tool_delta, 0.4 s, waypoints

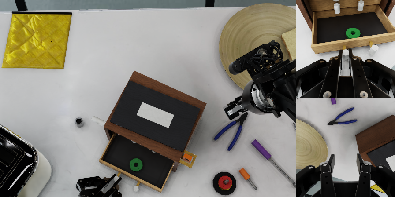R 210 959 328, -13 96 23, -86 0 -51, 47. L -84 1148 180, 48 59 65, 80 1 -60, 14. Camera 1175, 0 94 33, 100 0 0

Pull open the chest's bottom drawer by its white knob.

R500500500500500500501 L498500498500500500493
